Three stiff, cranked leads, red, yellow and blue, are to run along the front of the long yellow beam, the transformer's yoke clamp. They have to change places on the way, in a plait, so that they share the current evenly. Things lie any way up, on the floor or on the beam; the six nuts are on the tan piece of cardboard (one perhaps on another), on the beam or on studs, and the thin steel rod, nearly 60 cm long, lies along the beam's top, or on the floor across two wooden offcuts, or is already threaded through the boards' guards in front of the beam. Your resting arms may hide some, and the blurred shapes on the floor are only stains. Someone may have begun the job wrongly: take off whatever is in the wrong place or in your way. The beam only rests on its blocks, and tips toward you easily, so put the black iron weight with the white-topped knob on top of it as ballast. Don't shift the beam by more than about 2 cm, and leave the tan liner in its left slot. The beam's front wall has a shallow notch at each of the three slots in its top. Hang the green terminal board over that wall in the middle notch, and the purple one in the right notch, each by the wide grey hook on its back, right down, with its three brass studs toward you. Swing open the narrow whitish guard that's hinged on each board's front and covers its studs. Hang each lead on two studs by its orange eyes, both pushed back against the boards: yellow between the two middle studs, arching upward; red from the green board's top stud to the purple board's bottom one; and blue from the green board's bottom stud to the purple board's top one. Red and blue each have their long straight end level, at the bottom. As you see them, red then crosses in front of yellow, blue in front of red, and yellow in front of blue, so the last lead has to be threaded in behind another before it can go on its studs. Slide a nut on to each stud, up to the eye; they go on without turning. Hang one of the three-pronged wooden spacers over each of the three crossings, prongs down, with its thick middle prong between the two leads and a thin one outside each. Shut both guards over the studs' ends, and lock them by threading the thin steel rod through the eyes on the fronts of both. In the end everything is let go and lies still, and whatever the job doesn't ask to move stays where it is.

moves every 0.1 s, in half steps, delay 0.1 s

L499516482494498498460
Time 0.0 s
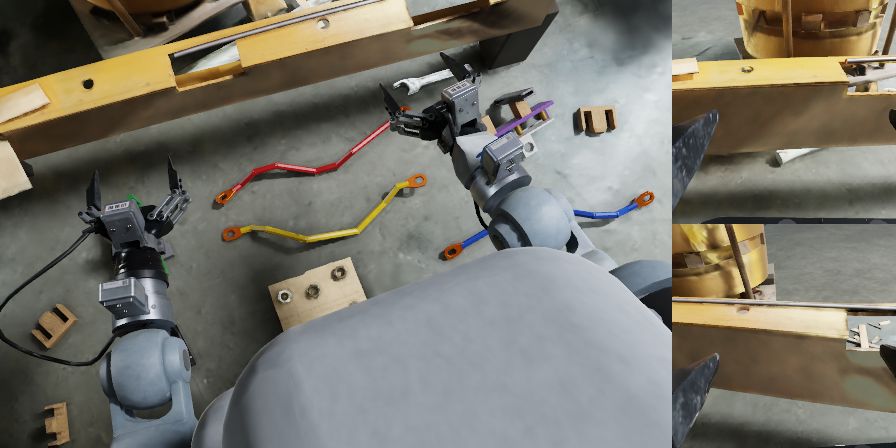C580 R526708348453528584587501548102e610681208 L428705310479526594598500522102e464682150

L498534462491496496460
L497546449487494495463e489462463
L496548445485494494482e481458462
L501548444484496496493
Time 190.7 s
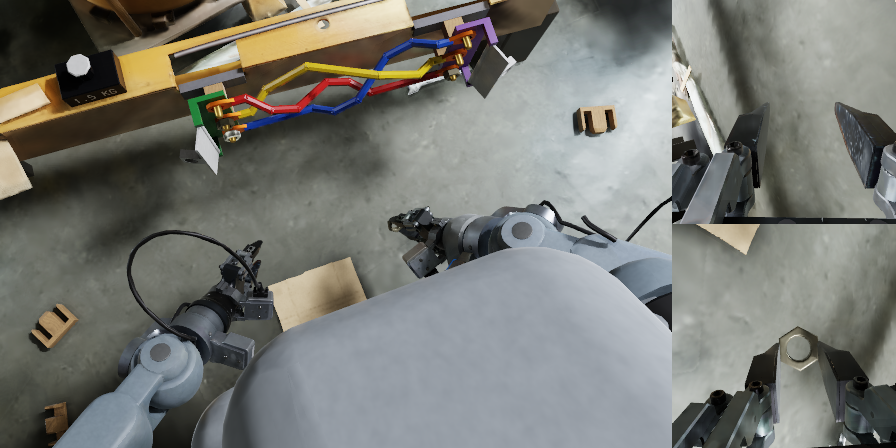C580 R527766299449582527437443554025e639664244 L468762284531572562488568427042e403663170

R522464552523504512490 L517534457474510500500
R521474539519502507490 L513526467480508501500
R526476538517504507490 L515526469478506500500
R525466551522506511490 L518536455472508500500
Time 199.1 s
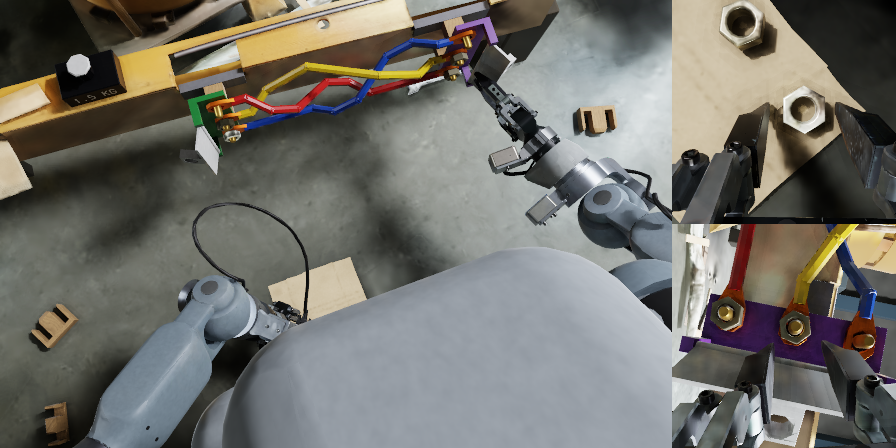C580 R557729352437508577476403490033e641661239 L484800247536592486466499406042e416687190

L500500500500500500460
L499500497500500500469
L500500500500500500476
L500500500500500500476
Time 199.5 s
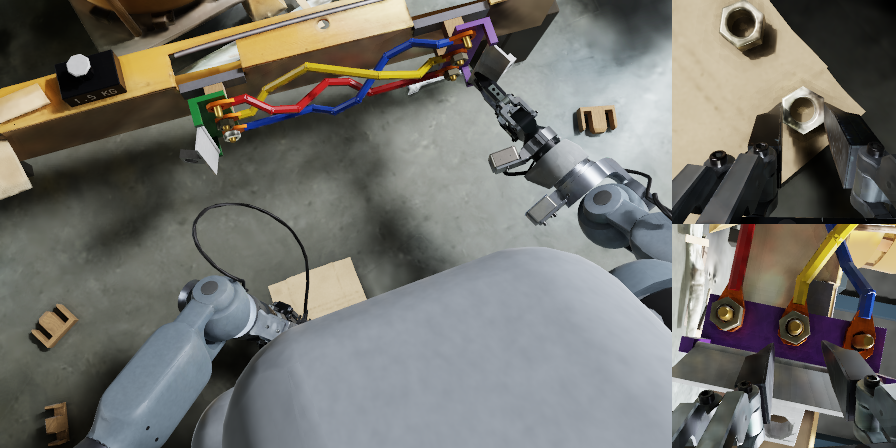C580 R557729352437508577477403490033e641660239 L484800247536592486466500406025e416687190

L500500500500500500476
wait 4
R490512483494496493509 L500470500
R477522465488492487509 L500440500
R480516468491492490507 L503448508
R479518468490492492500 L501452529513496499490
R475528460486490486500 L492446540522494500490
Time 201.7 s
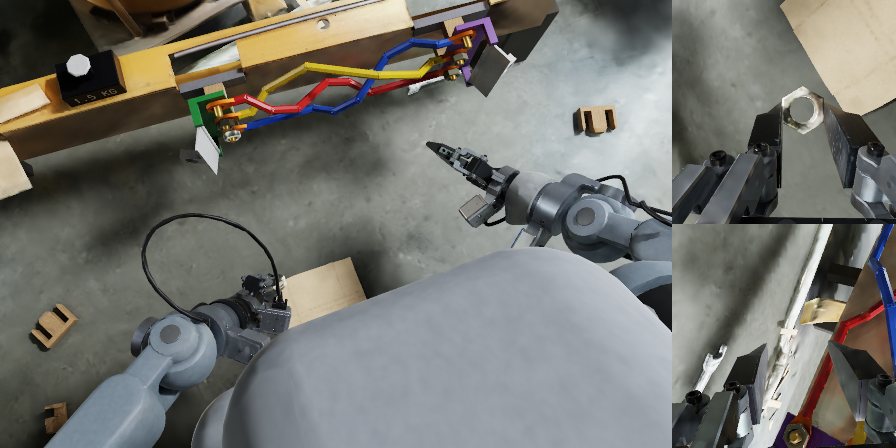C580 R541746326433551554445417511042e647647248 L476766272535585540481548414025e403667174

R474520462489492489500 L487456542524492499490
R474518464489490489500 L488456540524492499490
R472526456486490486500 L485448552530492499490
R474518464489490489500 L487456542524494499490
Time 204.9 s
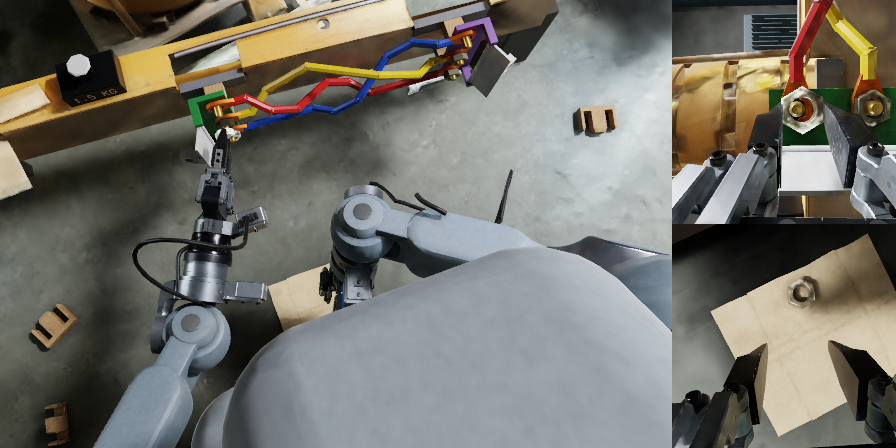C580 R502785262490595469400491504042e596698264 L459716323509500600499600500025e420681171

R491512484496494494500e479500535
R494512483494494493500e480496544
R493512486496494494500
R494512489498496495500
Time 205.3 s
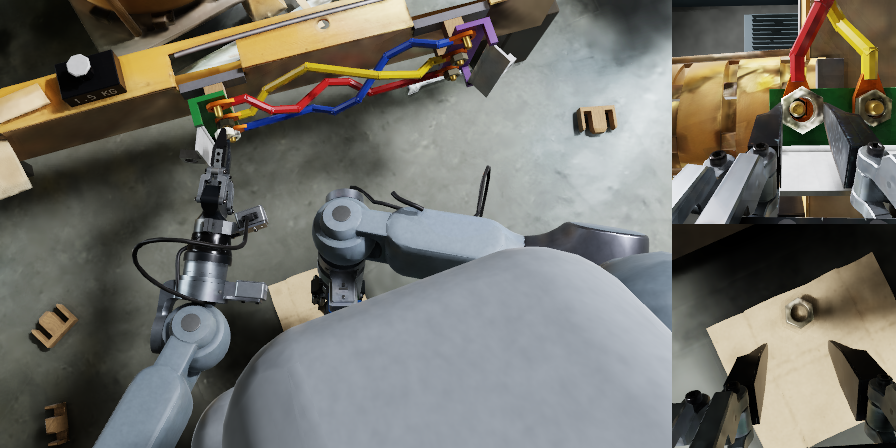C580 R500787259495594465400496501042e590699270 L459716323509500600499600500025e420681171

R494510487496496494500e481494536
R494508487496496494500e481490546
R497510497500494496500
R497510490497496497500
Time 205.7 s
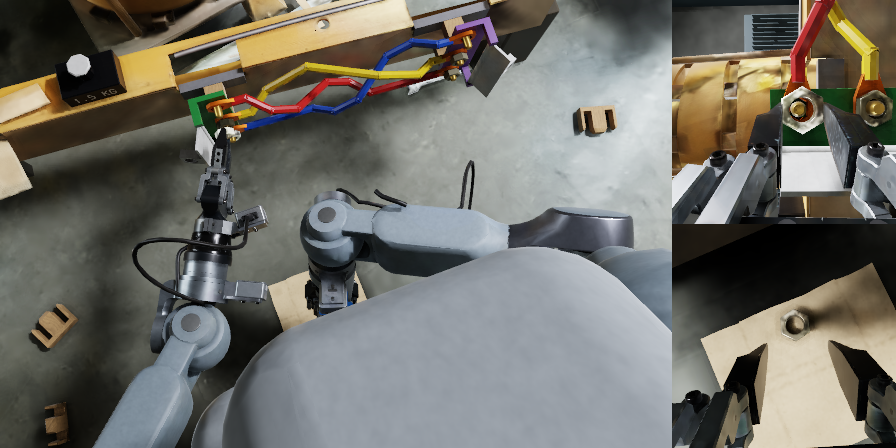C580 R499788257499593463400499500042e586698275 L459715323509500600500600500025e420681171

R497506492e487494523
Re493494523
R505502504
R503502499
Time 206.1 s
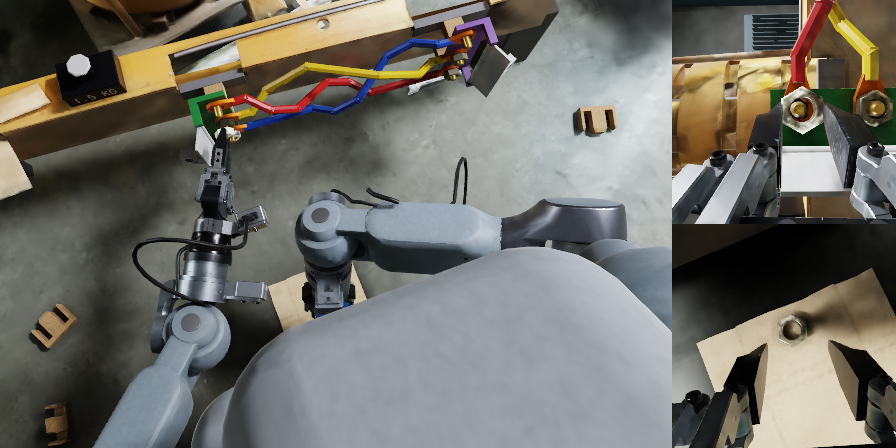C580 R498789256500592461400500499042e585698278 L459715323509500600500600500025e420681171

hold
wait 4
L496500511
L490500524
L487504527
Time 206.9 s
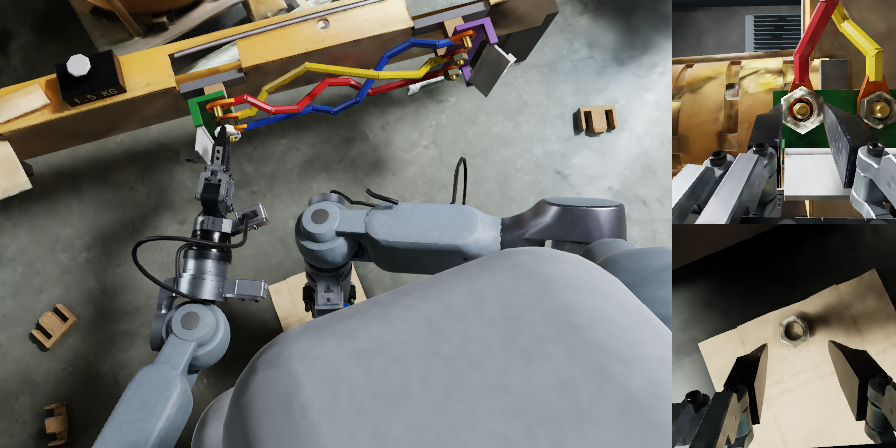C580 R498789255501592461400500498042e585698278 L459715325510499600500600501025e420682171

L488504523
L492506520
L493506519
L492504514
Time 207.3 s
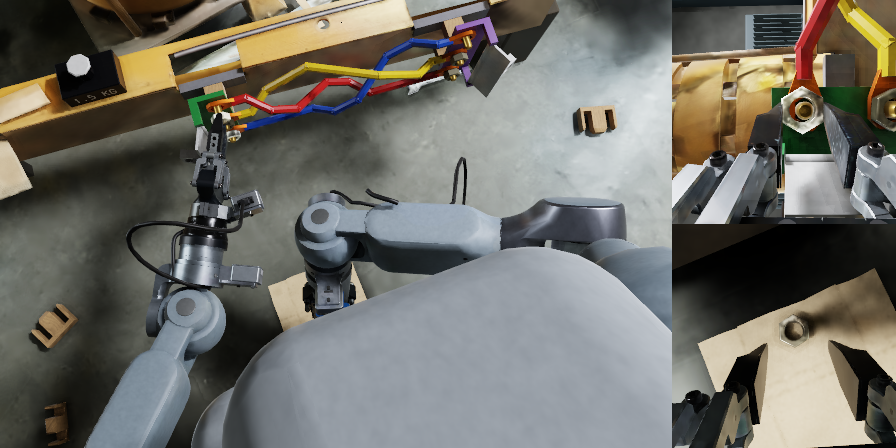C580 R498789255501592461400500498042e584698278 L457715329510499600499600501025e420684175

L495502513
L494502515
L493502517
L493502512
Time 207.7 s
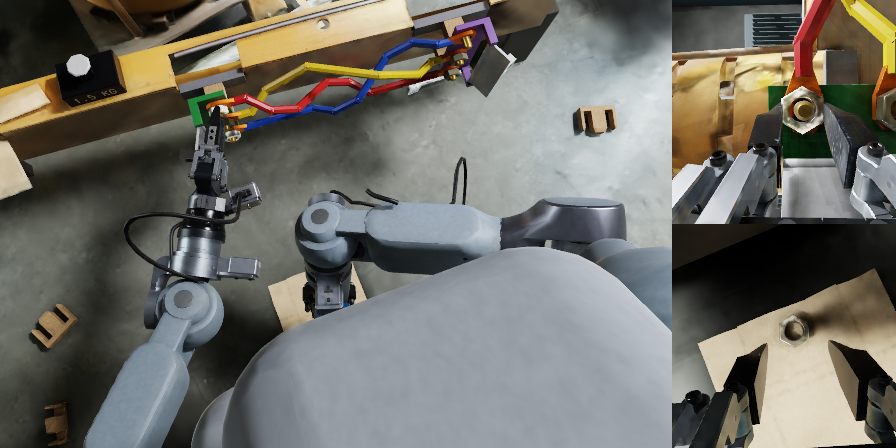C580 R498789255501592461400500498042e584698278 L456715332510499600499600501025e421685176

L495502507
L496504505
L494504504
L494504504
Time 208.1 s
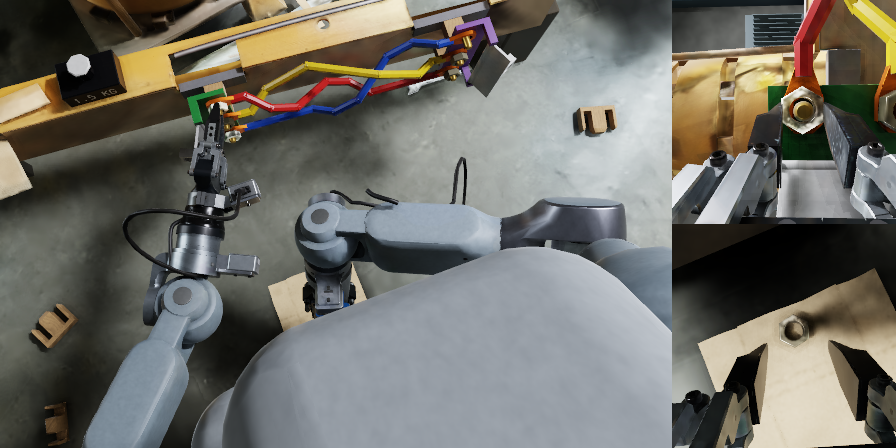C580 R498789255501592461400500498042e584698278 L456715333510499599499600501025e421685177

L494504504
L494504504
L494504504
L494504504
L494504504
L494504504
L494504504
L494504504
L494504504
R501516496 L494504504498498499514
R503532493503502499500 L494504504498498499512
R504542484 L494504504498498499511
R502542479e491496516 L492506503
R502534484e490492524 L497506481
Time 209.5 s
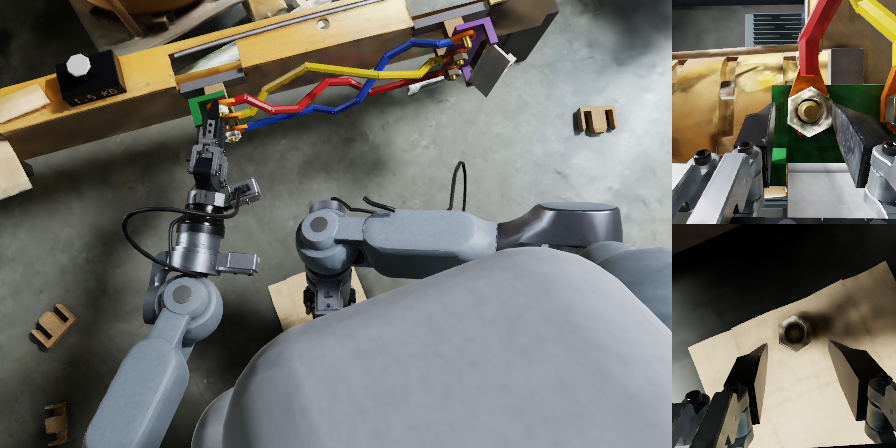C580 R498795254500593462400500500042e583698277 L456714333510499600500600501035e421685177

R505524493 L496504466500500500500
R502516494 L500500461
R500508496 L503498477
R501504496 L501498481
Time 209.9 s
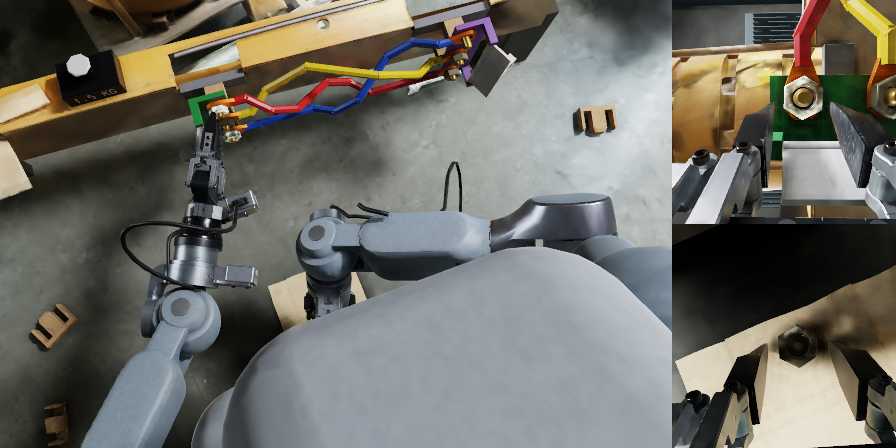C580 R499800252501593463400501499042e582698280 L455715328509499600500600501036e420683174

Re498492521 L499498480
Re497490525 L500502478
R502500505 L501500481
L500500483
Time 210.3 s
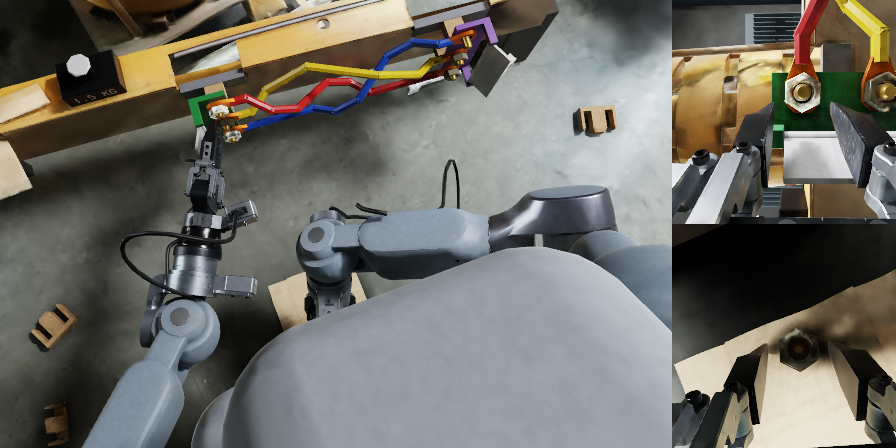C580 R499800252501593463400501499042e581697282 L455715325509499600500600501036e419681171

L500500483
L499500482
Re497490523 L499500487
Re496492520 L500498494
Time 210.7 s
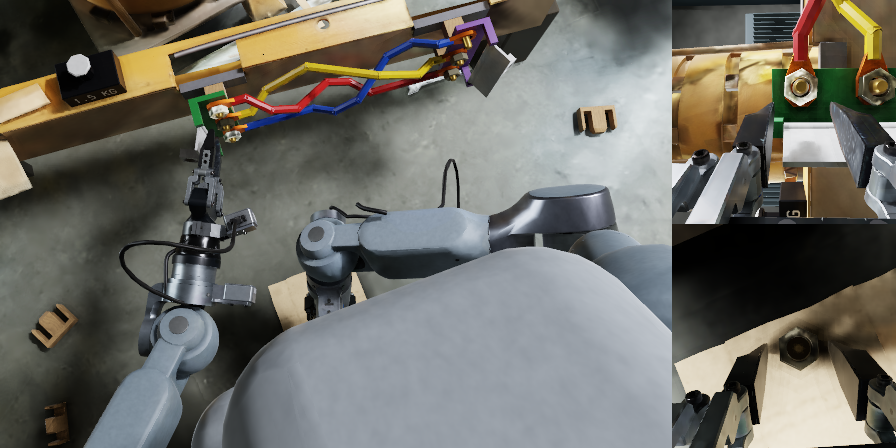C580 R499800252501593462400501499042e581697283 L455715322509499600500600501036e418679170

hold
hold
hold
R500500500500500500460
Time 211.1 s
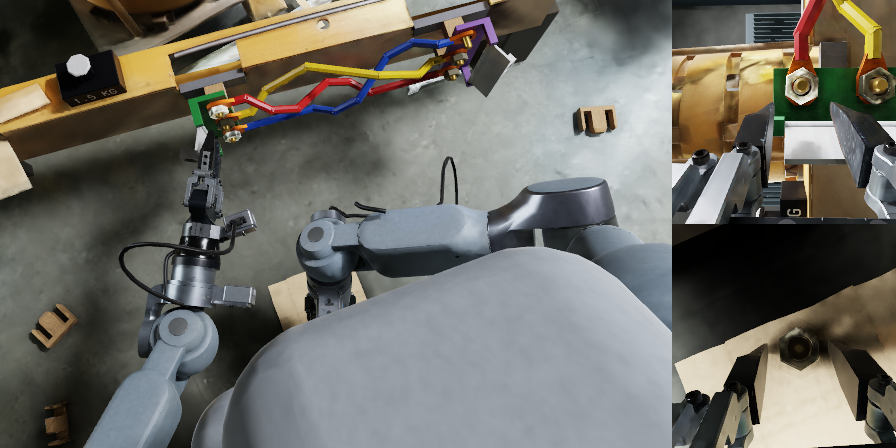C580 R499800252501593463400501499042e581696284 L455715322509499600500600501036e418679169

R500500500500500500460
R500500500500500500469
R500500500500500500476
R500500500500500500476
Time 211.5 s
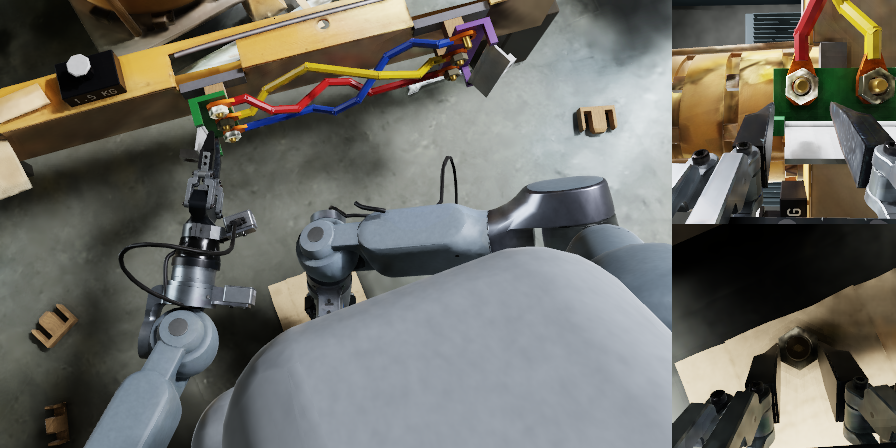C580 R499800252501593463400501499025e581695285 L455715321509499600500600501036e418678169

R500500500500500500476
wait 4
R500470500 L492508477498496495506
R502440501501498498490 L484516455496494490506
R497452501 L490516466496496494505
R501458520505504509490 L489514463494494493500
R519454538511512515490e570462530 L485516453494492489500
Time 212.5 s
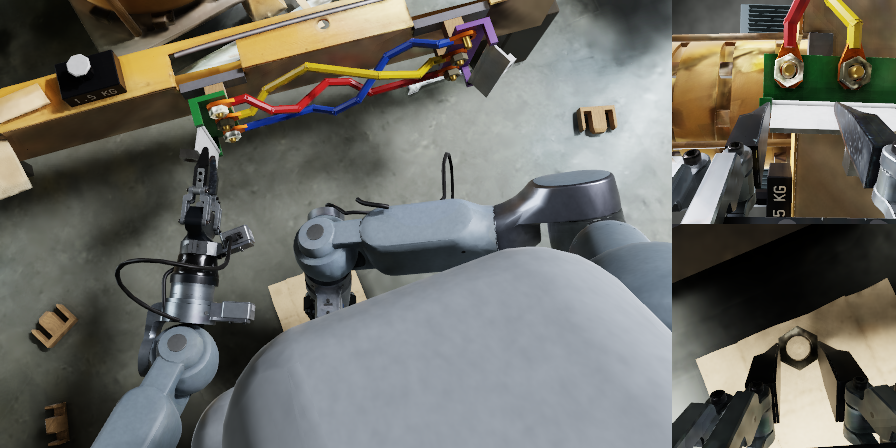C580 R499792252501593463400501499025e584694287 L452717315506501600505600498042e418675164

R516462535510510513490e559464530 L489516459495494491500
R515462532509506515490 L486516460495494491500
R518460542511512520490 L481516451494492489500
R523470539511510515490 L487516458495494491500
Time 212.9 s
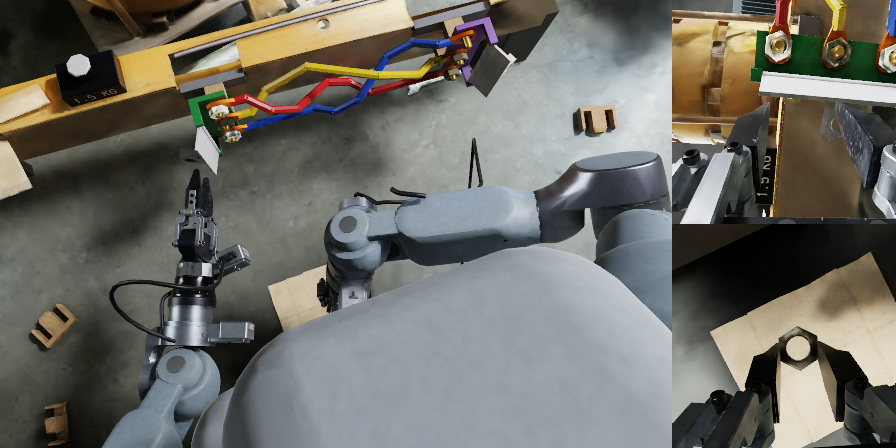C580 R503785260489595471401490506025e596687291 L449720306501505600512599495042e419671159

R517466537511510515490 L486516460496494490500
R519460544514514519490 L479518455494492487500
R522470541512512513490 L485518462493494491500
R518468535509510515490 L483518461493494491500
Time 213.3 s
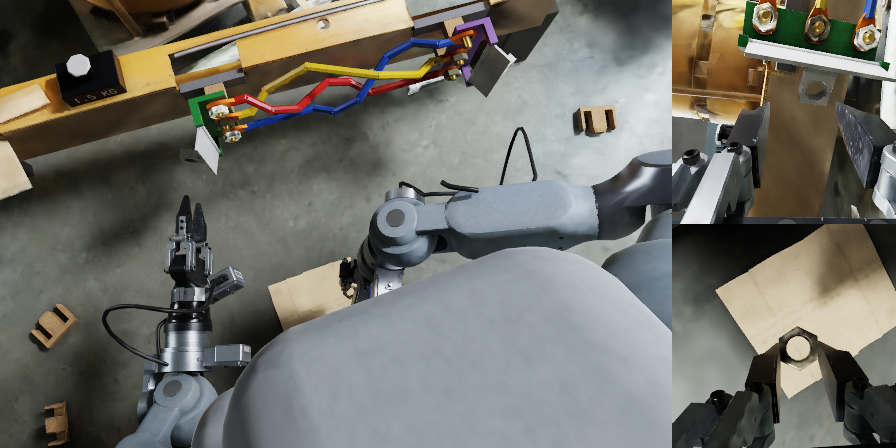C580 R508778269476595481403479513025e611679290 L446724298496509600520598492042e419666154

R520462547513512520490 L475520455493492486500
R522470541511510515490 L481518462494494489500
R521468534509510515490 L480518464496492490500
R520460547514514519490 L472520458493490484500
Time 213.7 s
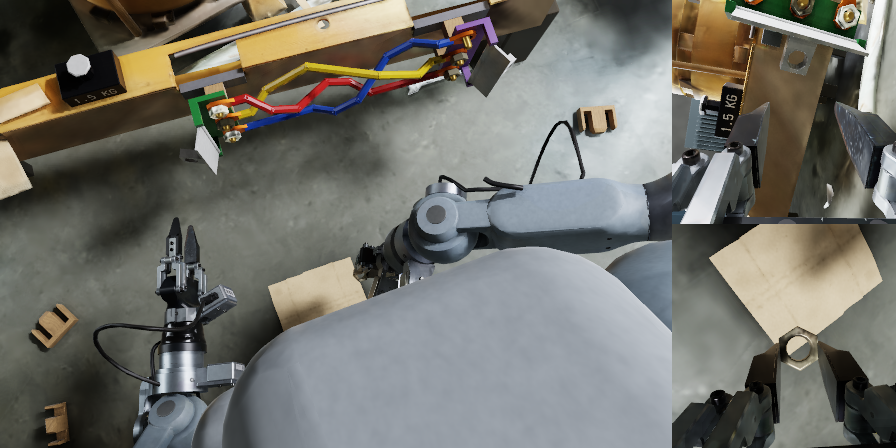C580 R512772277464593490408466518025e623670287 L441727290492514599529595489042e419661150

R525472540512512513490 L477522465494492489500
R523470535511510515490 L475520466493492491500
R524462548514514519490 L469526459491490484500
R525472540511512511490 L477520467494492489500
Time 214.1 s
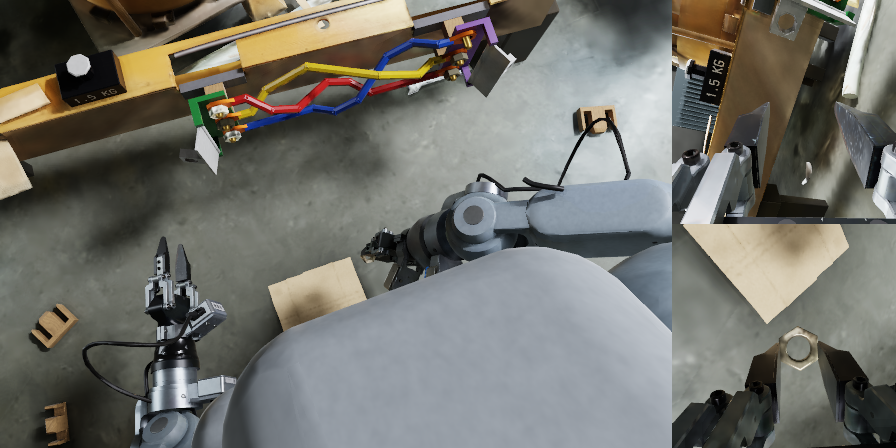C580 R516766285452588502415453523025e632659284 L436731283487519597539591487042e419657148

R522470537510510513490 L475518466494492489500
R522462548513512520490 L467524459491490484500
R527474541512510513490 L474520468494492489500
R524474536510512513490 L474520468493492491500
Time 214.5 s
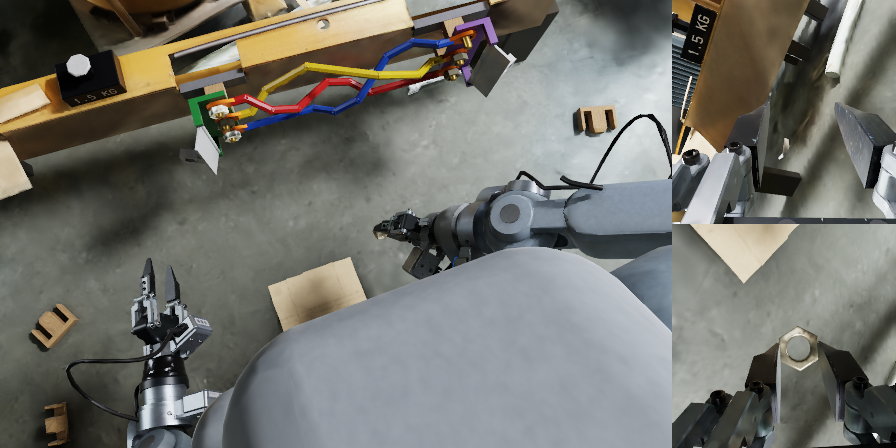C580 R521759294444582513422442526025e639648282 L431736275483526595548586485042e418652145

R523462546514514519490 L469524459493490486500
R526474538510510513490 L475520466494492489500
R526476536510510513490 L473522465494492489500
R527466550514514519490 L469524459491490484500
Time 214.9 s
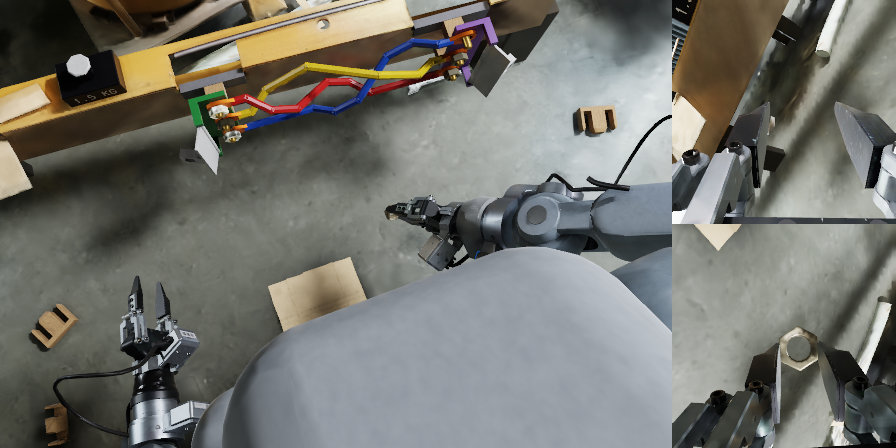C580 R524753302436573524432432527025e643640280 L425740269479532593557581485042e418648144

R528476542511512511490 L473522465492492488500
R527476539511510511490 L475520466494494489500
R526464549514514519490 L469526459493490486500
R527478539510512513490 L473524465491492490500
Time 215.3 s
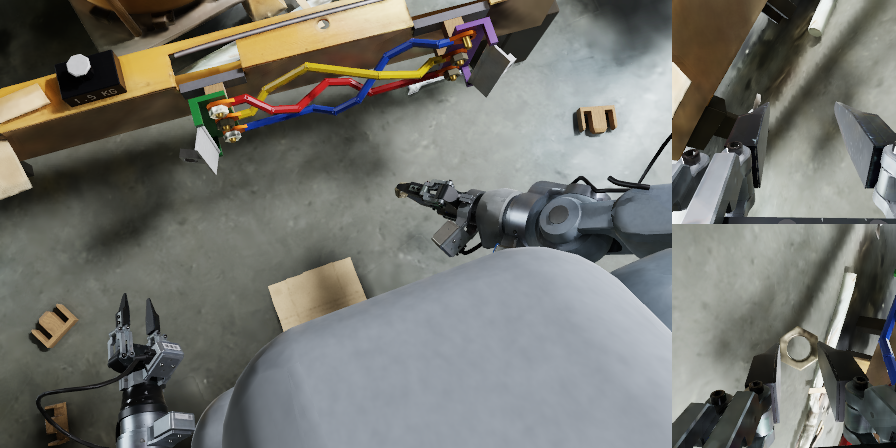C580 R529745311431563536443422526025e645634279 L420744262476538589566574486042e416643143

R527478539510510513490 L475522466492494488500
R527464550515512517490 L469522459493492484500
R528476542511510511490 L475520466494492489500e500482494
R526476538510512513490 L476522464492492488500e502484494
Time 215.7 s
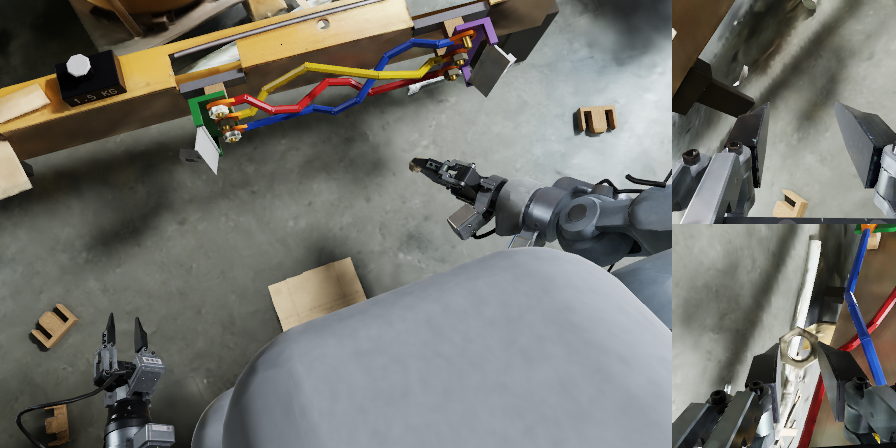C580 R534739319428552547454414523025e646630279 L414748255475545586573567486042e414639143

R527466550514514519490 L469524459491490485500
R525478540510510513490 L472520467493492491500
R527478541511510511490 L473520465494492489500
R527464550515514517490 L470526458491490484500
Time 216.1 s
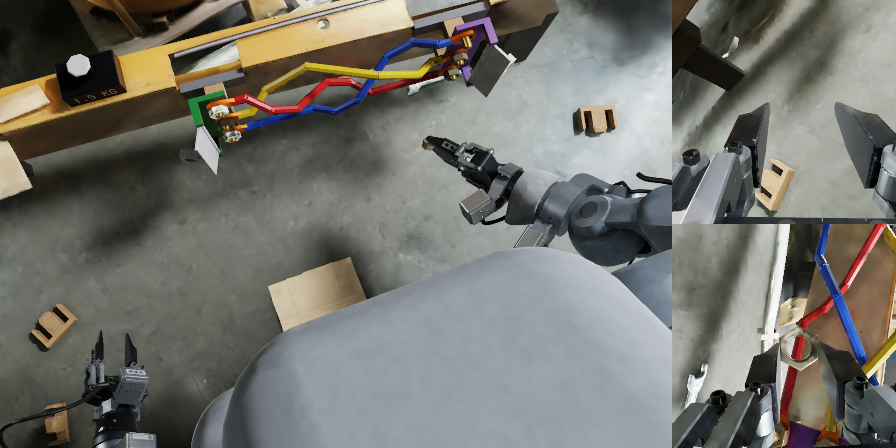C580 R538733327427540556465408520025e646630278 L409752248474551582580559488042e414635142

R525474540512512513490 L473520465494494489500
R523476539510510513490 L472520467494494489500
R526466547512512518490 L467526459491490485500
R523474539512510513490 L471520465493492491500
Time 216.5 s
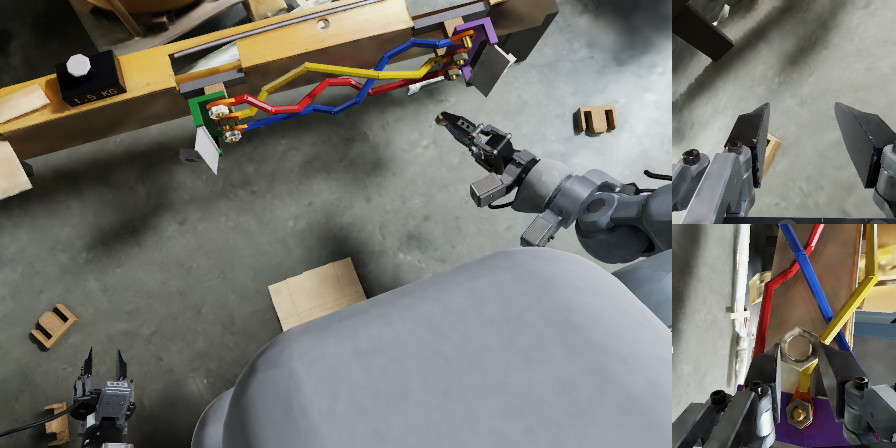C580 R544726336429526565478404514025e646631278 L404757241474558577586550491042e412632143

R523476539512512513490 L473518465494492489500
R527466550514514519490 L469524459491490484500
R520472541512510513490 L472520467493494491500
R523474539510510513490e501522487 L471520465493494491500
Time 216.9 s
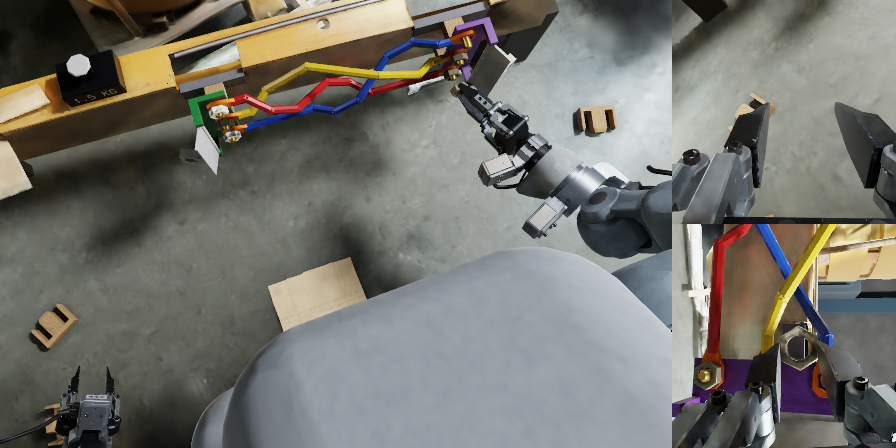C580 R548720345433512573489401507025e645634277 L398761233475564572591541495042e410629144

R526464547514514519490e500528485 L468524457493490484500
R525472540511512515490 L470518467494492489500
R510492517504504506490 L470520462492492488500
R502498505 L464526455491490484500
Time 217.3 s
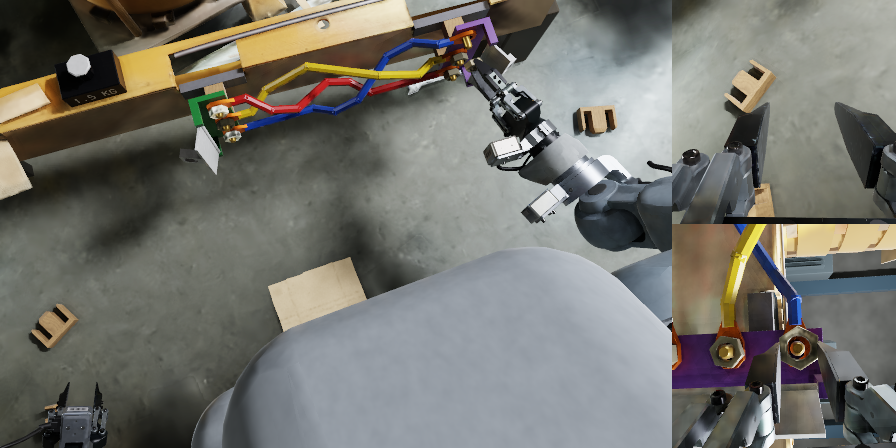C580 R553715352438501578499400501025e645637276 L393765226477570568595532499042e408627146

L453530445490488483500e494494504
L453532445490488483500
L453530446490486483500
L453530446490486483500
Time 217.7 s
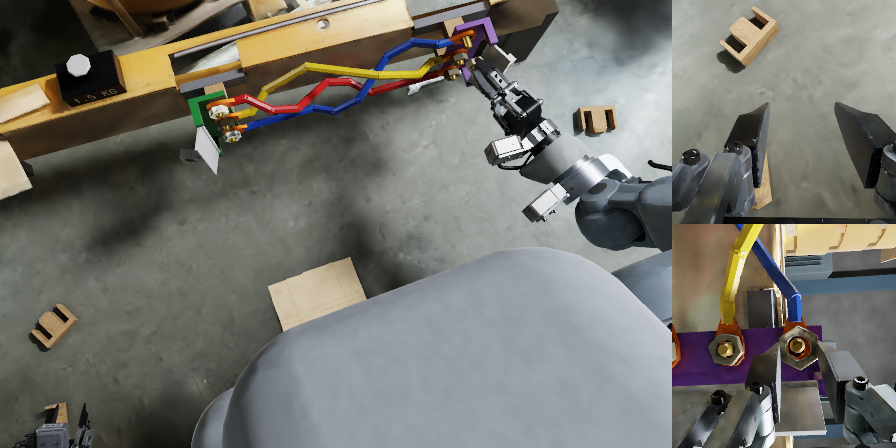C580 R553715352438501578500400500025e645638276 L386771216482577561598519506042e406625147

L467516469493494491500
L471516471494494493500
L473518470494492489500
L469520464494492489500
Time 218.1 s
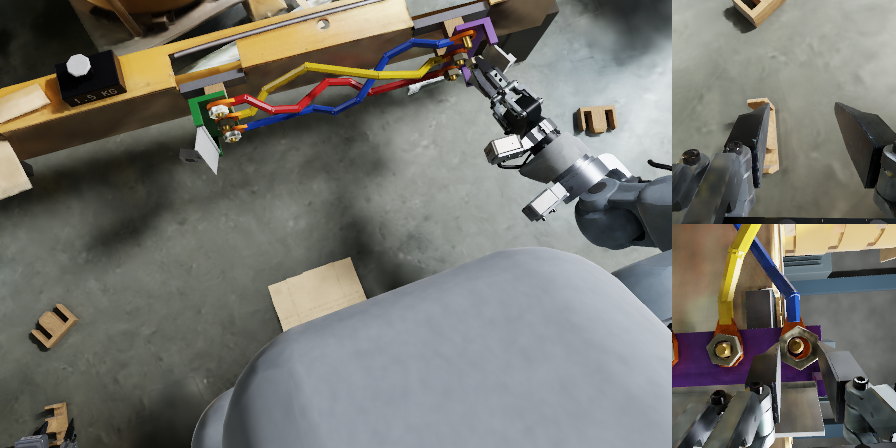C580 R553715352438500578500400500025e645638276 L380775209485582555599510512042e405626148

L480510479496496494500
L484510481495498496500
L488510482496498494500
L483510483496496494500
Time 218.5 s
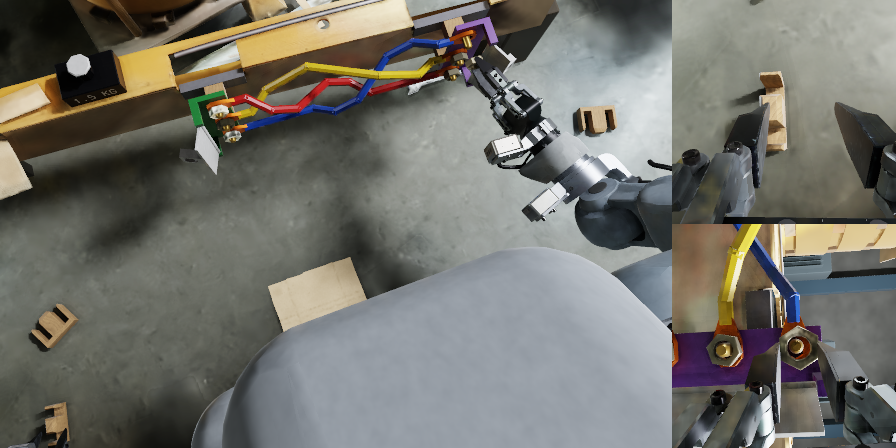C580 R553715352438500578500400500025e645638276 L376777205488584552599505515042e404627149

L487508484498496495500
L488508487497498497500
L491508485497498497500
L492508488497496497500
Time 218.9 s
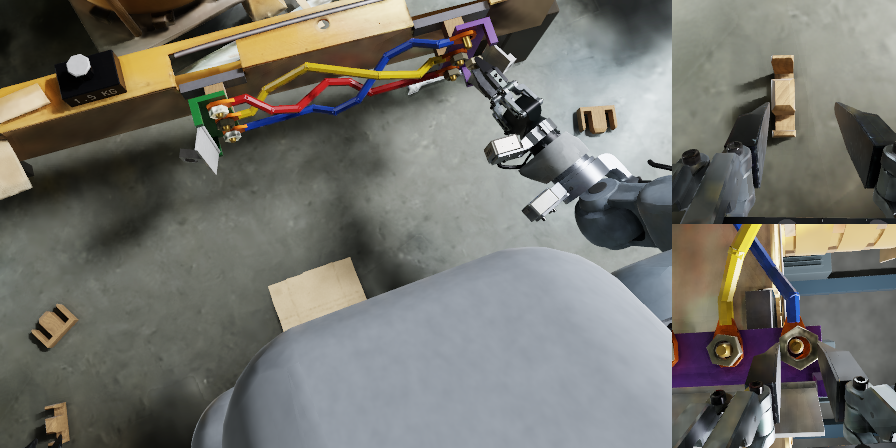C580 R553715352438500578500400500025e645638276 L374779202489586550599502517042e403627150

L490506487497496497500
L494504493
L495502496
hold
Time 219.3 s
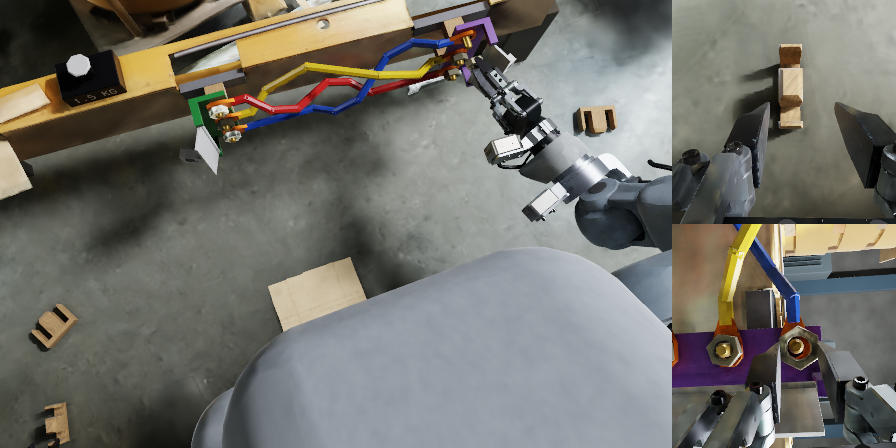C580 R553715352438500578500400500025e645638276 L373780201490587549598501519042e403628150

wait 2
R497502512
R493502523
R493498529
R494496526501500503490
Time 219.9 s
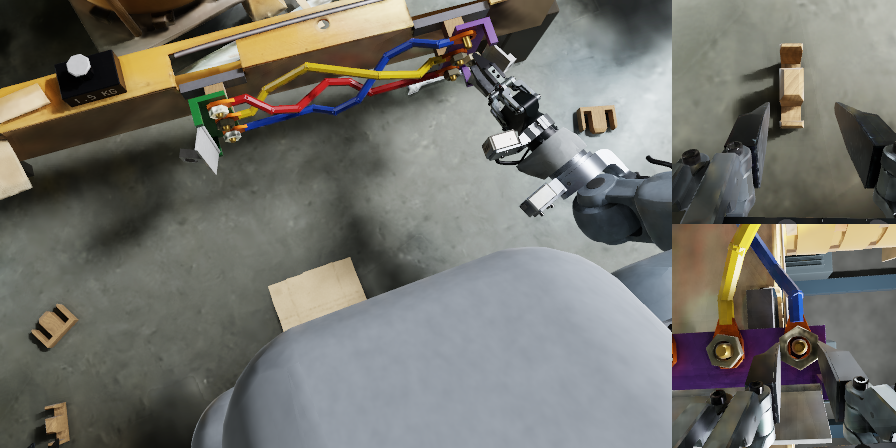C580 R552715355438501578500400501025e645639276 L373780200490587549598501519042e403628150

R495498522
R494500519
R495500517
R496500516
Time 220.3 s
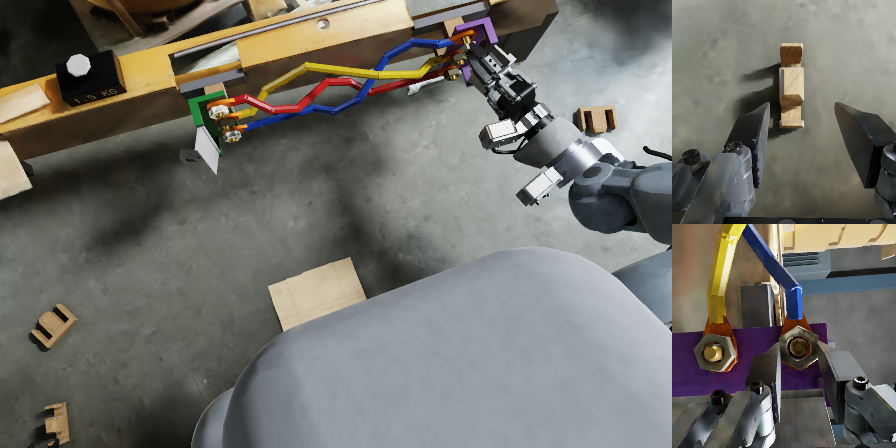C580 R551715358438500578501400500025e644641276 L373780200490587549598500519042e403628150

R496500516
R496500516
R497500514
R499500508
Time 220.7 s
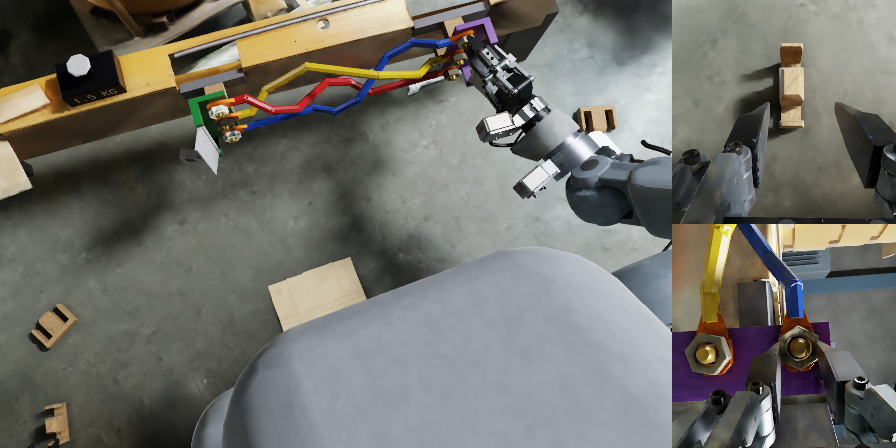C580 R550715361438499578501400500025e644642277 L373780200490587549598500519042e403628150

R500500506
R500500506
R500500506
R500500506
R500500506
R500500506
R500500506
R500500504
R500500506
R500500506
R500500506
R500500504
R500500506501500498514 L494524509
R500500506501500498512 L489546517503500499500
R500500504500500500511 L486558524
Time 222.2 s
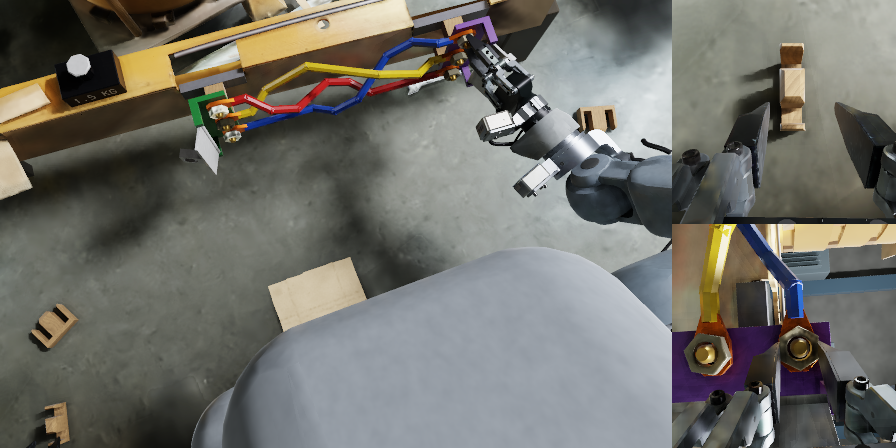C580 R550715362437499578501400500030e644642277 L372783202491586549598500519042e404631150

L484558524
L489536517
R510500485 L492526514
R519500473 L497524512
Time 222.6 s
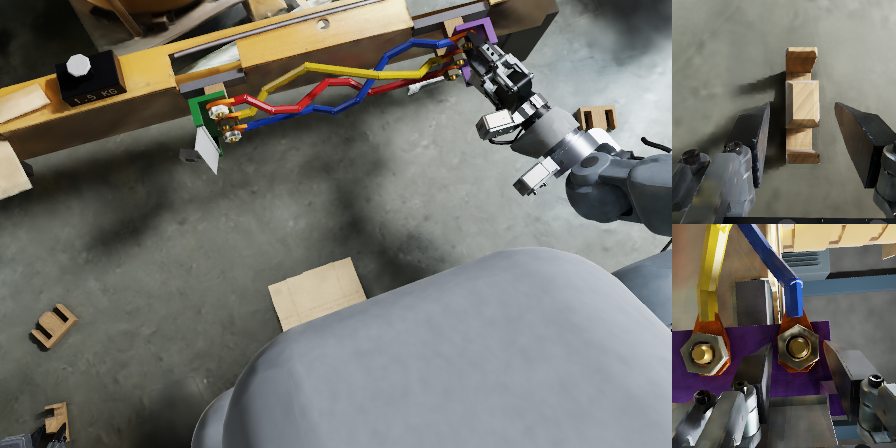C580 R550714362437499578501400500036e644642277 L370792206491586550598500519042e407643151

R522506468 L499524513
R518506473 L498514506
R515504478 L500506500
R512502481
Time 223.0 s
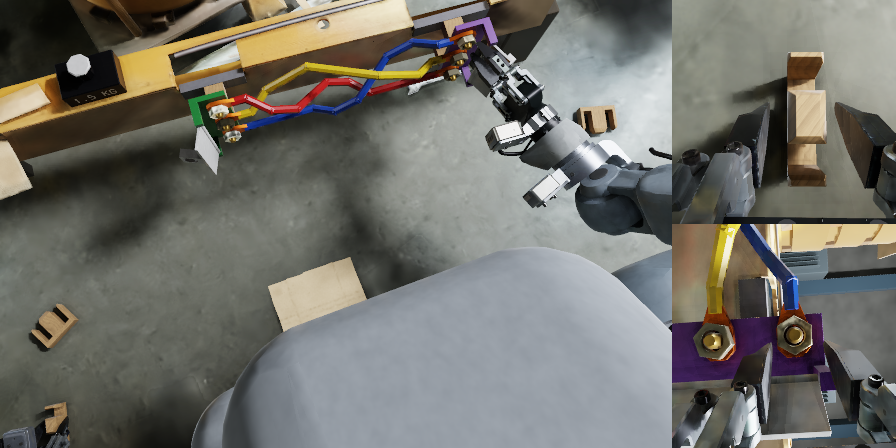C580 R554714357437499578501400499036e645639276 L370795208491586550598500519042e408647152

R511504483 L503502497
R511504483 L503502497
R510504485 L503502497
R510502485
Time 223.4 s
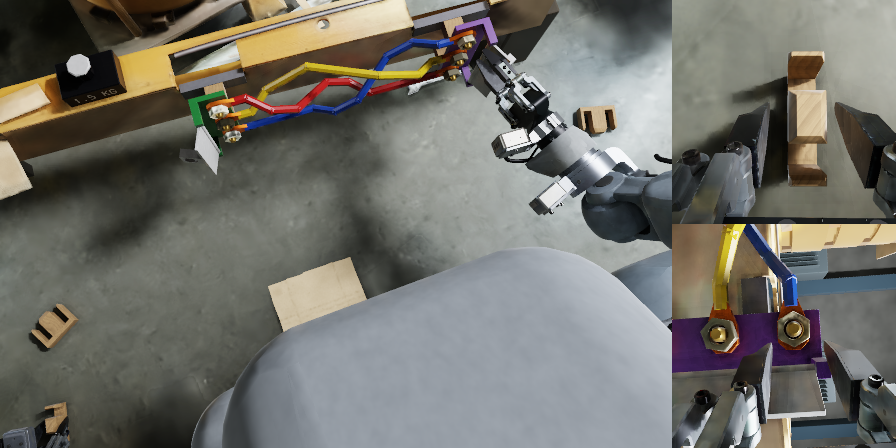C580 R556714354437499578501400499036e645638276 L370795208491586550598500519042e408647152

R507502488
R503504493
R501502496
hold
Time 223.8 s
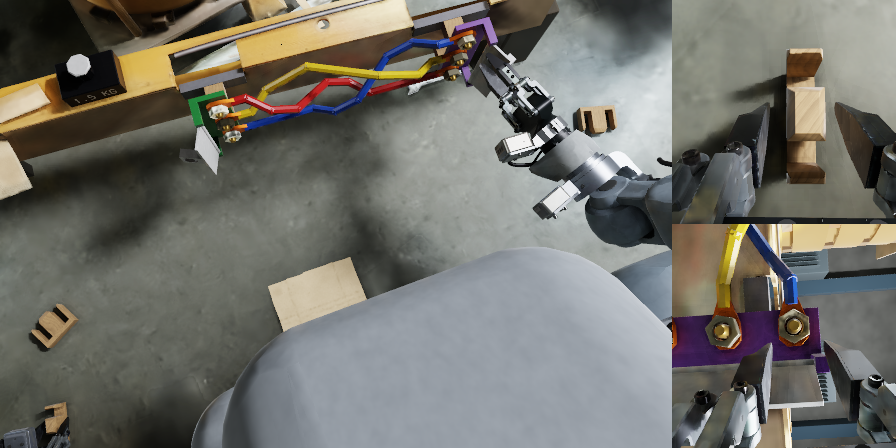C580 R557715353437499578501400500036e645637276 L370795207491586550598500519042e408647152

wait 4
L500500500500500500460
L500500500500500500460
L500500500500500500469
L500500500500500500481
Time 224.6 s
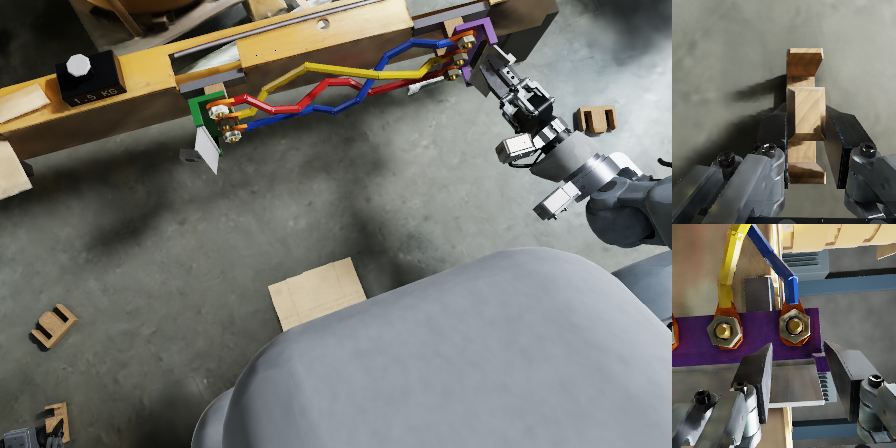C580 R557715353437499578501400500036e645636276 L370795207491586550598500519020e408646152

L500500500500500500481
L500500500500500500481
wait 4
R483504484498494499506 L500470500
R468506468496486499506 L500440500
R474506474496488499505 L499450504
R472506474496486499500 L521462522504500491490
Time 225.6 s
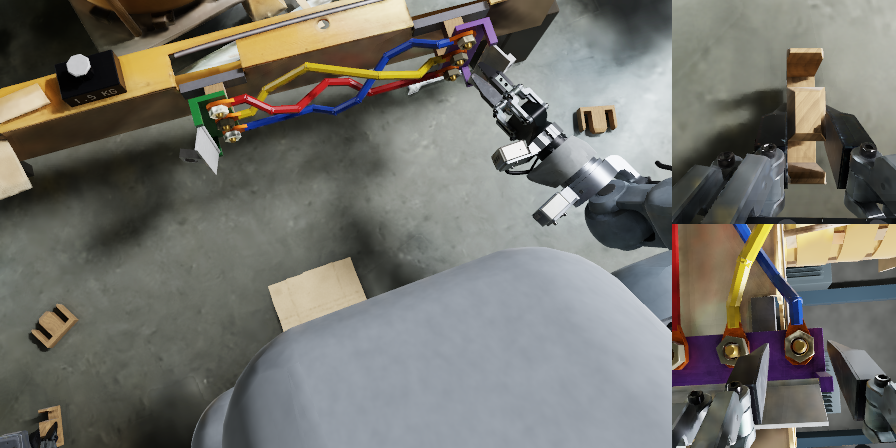C580 R554715349434500575501400501041e645636276 L370790207490586549598500520020e406641151

R458508459494482498500 L540460534506496481490
R471506471496488499500 L527468530504498484490
R469504470496486499500 L532476532505498483490
R459506462495480496500 L545476538505494478490
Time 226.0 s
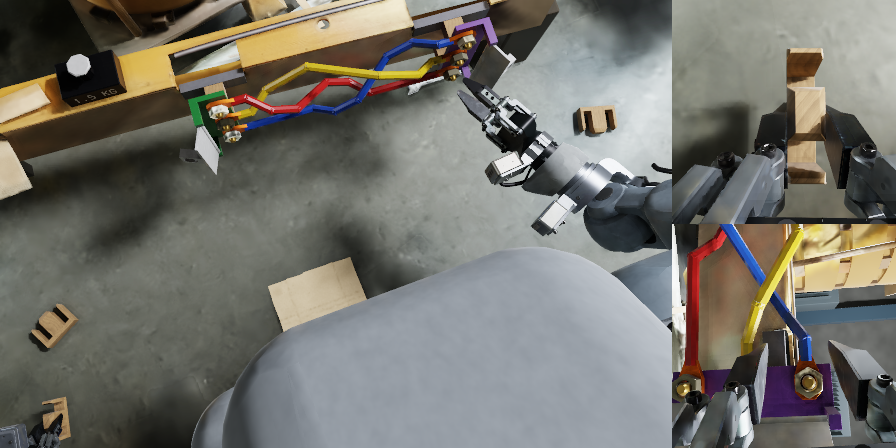C580 R547717343426504568499400504042e646636276 L376783211498586551597489521020e403634152

R471504471496486499500 L532480532504496484490
R470504473496486499500 L536480534505498483490
R460508460495482496500 L544476539505496476490
R468504472496488499500 L531480536504496484490
